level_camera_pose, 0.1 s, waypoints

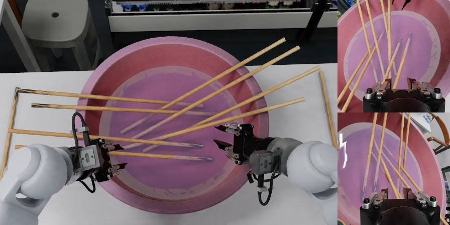R 117 984 443, -50 67 55, 2 -62 78, 32. L -108 983 385, 39 83 40, 24 33 -91, 33. Camera 1150, 0 89 45, 100 0 0
R529746361450567555502438578032 L473746346539583540524533409033

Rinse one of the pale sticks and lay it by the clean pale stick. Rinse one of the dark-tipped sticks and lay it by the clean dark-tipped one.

R523750365454576546482442579032 L475747349532590529509527404032
